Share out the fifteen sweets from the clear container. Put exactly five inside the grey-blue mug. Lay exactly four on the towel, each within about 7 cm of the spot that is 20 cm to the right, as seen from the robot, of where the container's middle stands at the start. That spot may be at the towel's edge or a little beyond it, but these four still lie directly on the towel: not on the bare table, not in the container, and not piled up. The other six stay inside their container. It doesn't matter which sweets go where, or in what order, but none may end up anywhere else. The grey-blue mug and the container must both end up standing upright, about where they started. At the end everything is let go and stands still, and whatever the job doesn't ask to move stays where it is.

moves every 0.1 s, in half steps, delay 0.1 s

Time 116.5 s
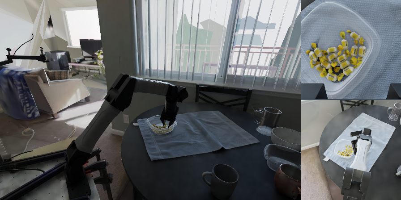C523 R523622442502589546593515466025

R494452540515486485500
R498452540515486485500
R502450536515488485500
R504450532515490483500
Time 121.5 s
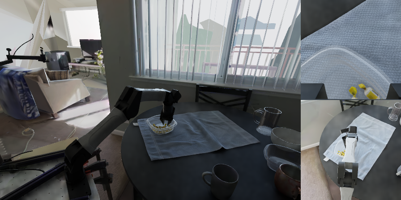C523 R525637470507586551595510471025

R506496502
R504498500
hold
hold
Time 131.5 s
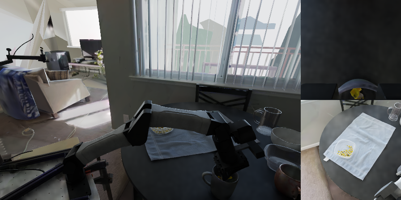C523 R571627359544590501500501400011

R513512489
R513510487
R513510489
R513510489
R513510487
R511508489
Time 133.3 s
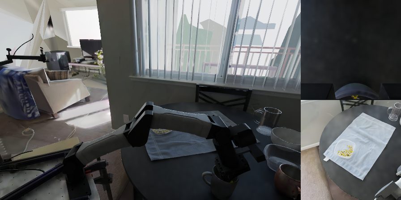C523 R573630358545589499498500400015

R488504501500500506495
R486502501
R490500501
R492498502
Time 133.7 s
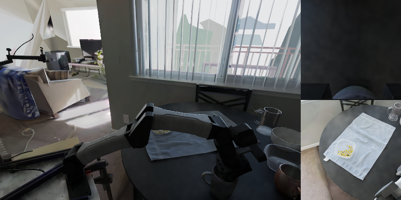C523 R574630358546589499498500400019

R494498502
R502452500500500492500
R512404501499500480500
R514358501500500470500
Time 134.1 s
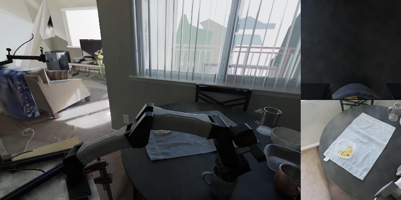C523 R573630358544590499498500400019

R514310501500500462500
R514322501500500464500
R514358501500500470500
R507378522497496474500
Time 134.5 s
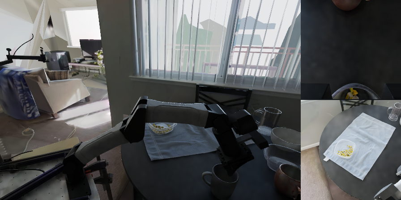C523 R574615357553585499498500400019

R498384542497490476500
R490398568495486480500
R487406591493480482500
R488426610493476484507
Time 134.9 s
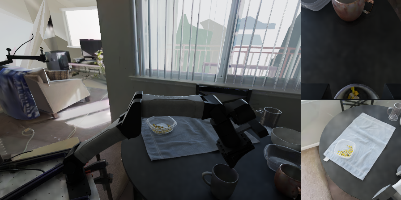C523 R574608360556583498499498400019

R486448613493474488507
R485462603493474490500
R487462593491476487500
R487454587491476484500
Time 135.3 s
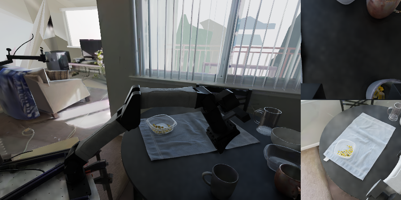C523 R570608378554584503511496401026

R487446587491476482500
R487440591493474478500
R489436594493474476500
R485438593495474478500
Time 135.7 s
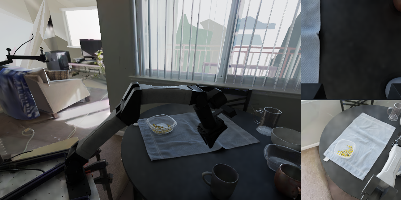C523 R564612390550586504522492403026

R485440593495474478500
R479446591495472478500
R475448589495472480500
R471448589495472480500
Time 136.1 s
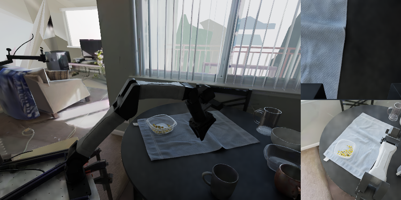C523 R558613404549587506533488407026

R473446589497474478500
R467448586497474478500
R465448586497472478500
R465448586497472478500
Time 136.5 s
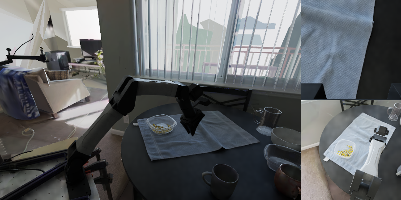C523 R551616416547588508545484412026

R463446586499472478500
R460448582499472478500
R456450580499472480500
R454450578501472480500
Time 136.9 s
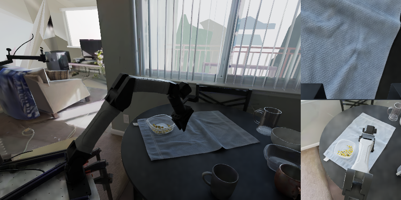C523 R542618427546588509555479419026

R454452578501472478500
R450452575501472478500
R448452575501472480500
R446452575503470480500
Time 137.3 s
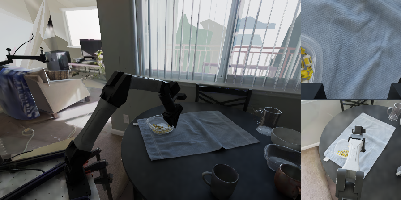C523 R531620437545589510565475428026

R444454571503470480500
R465450550507478480500
R470450546507480480500
R474450545509482480500
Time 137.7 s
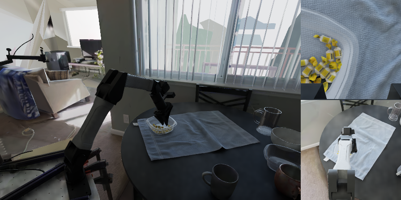C523 R521621445544589511573471438026

R472450545509480480500
R478448541511484483500
R480448541511484483500
R486448537511486483500
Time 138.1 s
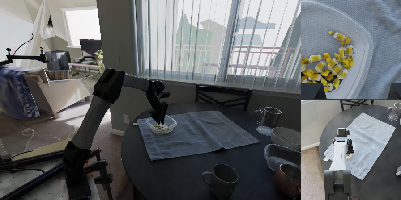C523 R516622447545589512576469443026

R486448533511486485500
R486450531511486485500
R486450531513486485500
R486450529513486485500
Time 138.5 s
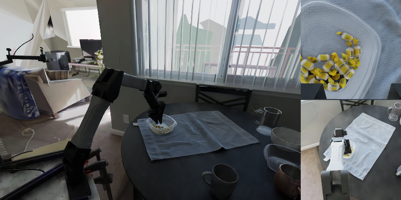C523 R513622449545588512578467446026

R486450531513488485500
R490448534513488485500
R494448532515490487500
R499448528515490487500
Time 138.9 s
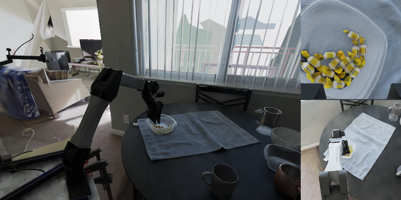C523 R510623450545588512579466449026

R503448524515492487500
R503448524515492487500
R503448522515492487500
R503448522515492487500
R503450522513494487500
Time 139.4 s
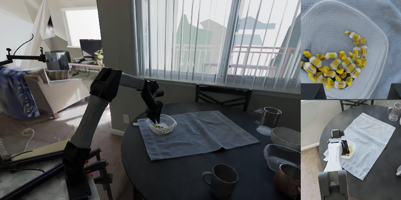C523 R510622451546588514579466450026

R503462520511494491500
R503482512506496494500
hold
R498510494
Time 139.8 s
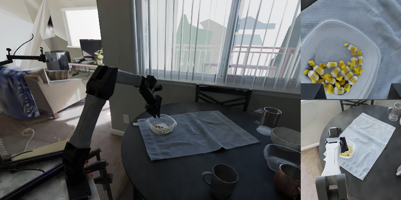C523 R511615455551584521579465450026

R496510492
R498508494
R500504496
R500504496
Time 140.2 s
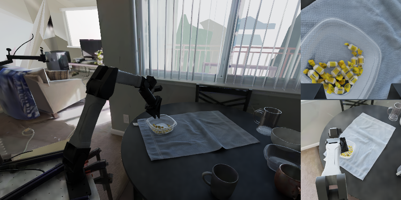C523 R511616454551584521579464450026

R500504496
R498504498
R498504498
R498504498
R519510515502506502500
R540514534506512504500
R561522551510518505500
R571540554510522507500
R566564534505526510500
R561576523505526514500
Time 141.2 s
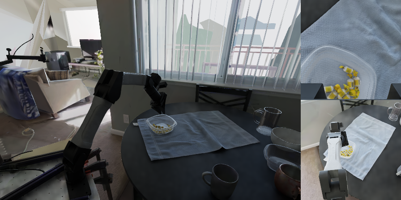C523 R521614464554580524575466443026

R534568508501520514500
R522572501497518514500
R512574497497514516500
R514576501497514514500
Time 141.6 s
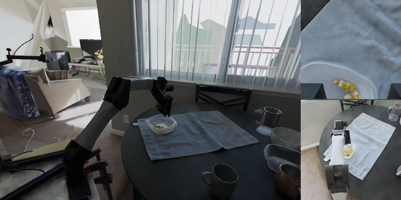C523 R528621468555581522571470436026

R508570492495512514500
R503568486493510514500
R497562486493508514500
R497558488493506512500
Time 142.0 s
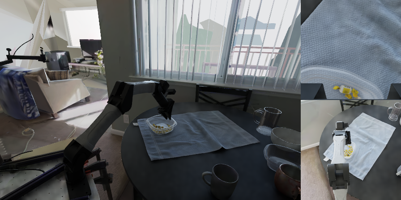C523 R530626468553582520569471434026

R497556490495506510500
R497556490493506510500
R497558490493506512500
R497562488493506512500
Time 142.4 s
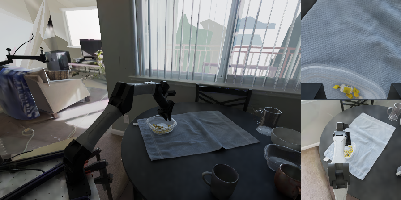C523 R529629468552583518569471434026

R495562486493506512500
R495552486493504510500
R497548488495504510500
R495548488495504510500
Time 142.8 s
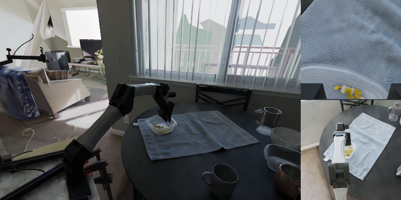C523 R529631468551584517569471434026

R495548488495504510500
R497548486495504510500
R495548488495504510500
R497544488495504510500
R495536490496504508500
R496518494
R498496500
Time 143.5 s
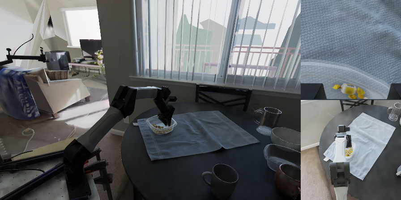C523 R529638466548587514569472434026

R502484506
R502482506
R504484506
R504486506
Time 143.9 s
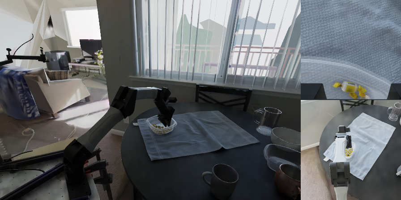C523 R528638465547587513569473433026

R504486506
R502490504
R500492502
R500496500
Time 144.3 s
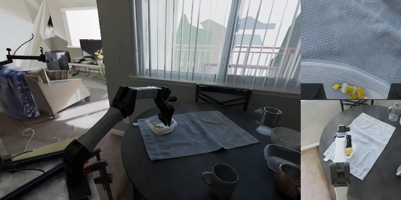C523 R529637466548587514569473433026

R500496500
R498504500
R496510498498500500500
R496516498
R496520496496500502500
R496526496
R496528496496500502500
R494530496494500504500
R494530496494500504500
R494530496
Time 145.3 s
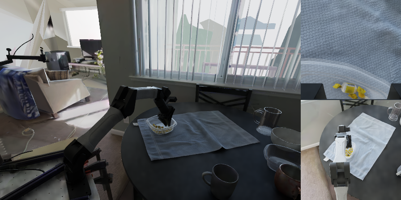C523 R529638466548587514569473433026

R494530494
R494528494
R496528494
R494528496
R496526496
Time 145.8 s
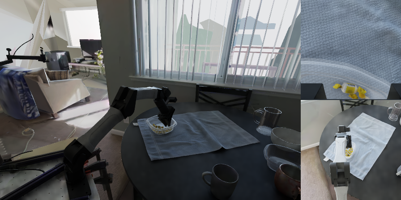C523 R529639466547587513569473433026

R496516496
R500504498
R500504498
hold
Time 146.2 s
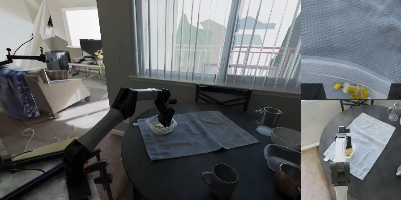C523 R528641465546588512570473434026

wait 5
R500502498500500500495
R500502498500500500495
R498502500500500500495
R498502500500498500495
R498502500500498500495
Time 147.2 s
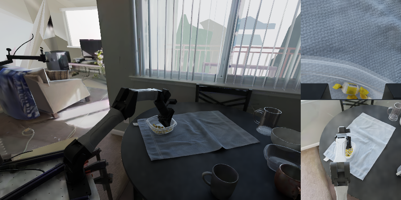C523 R528641465546588512569472434017

R500500500500500500495
R500500500500500500495
R500500500500500500495
R500500500500500500495
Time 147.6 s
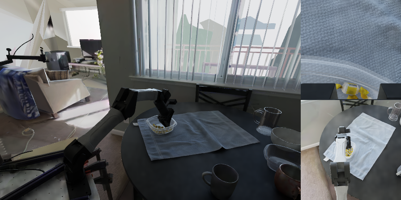C523 R528641465547588511569472434013

R500500500500500500495
R500500500500500500495
R500500500500500500508
R506454508508500494500
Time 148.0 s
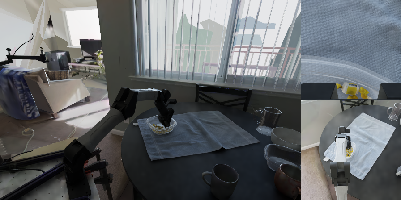C523 R528641465546588511569472434012

R511408515515500489500
R515362519523498483500
R519316525529498477500
R521322529529498475500
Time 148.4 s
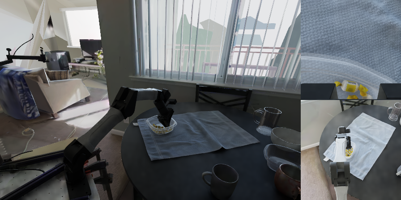C523 R528639464547588512569472434013

R521346529527500477500
R529354512527502479500
R540354494527506481500
R555368473525510483500
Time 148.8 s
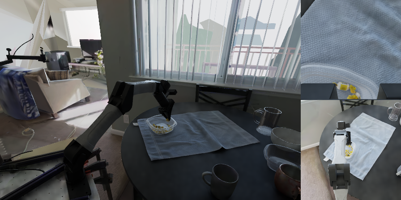C523 R530625466552583518567473431013

R571376454525514485500
R579390440523518489500
R575406436520518491500
R567414439520516491500
